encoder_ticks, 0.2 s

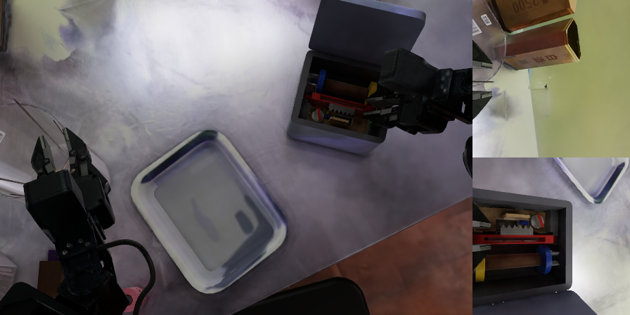R joints 4 -39 9 -120 14 51 65, 394 -258 117, 27 45 -85, 87 -49 2, 17. L joints 12 19 -7 -153 41 65 49, 414 201 294, 92 12 -37, 9 -99 -9, 24. Camera 206 25 1006, 19 -5 -98, -26 -97 0
2099,1601,2146,685,2210,2629,2791,17,2183,2264,1970,308,2519,2783,2608,24

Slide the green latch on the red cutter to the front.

2115,1603,2143,666,2212,2638,2788,18,2183,2264,1970,308,2519,2783,2608,24
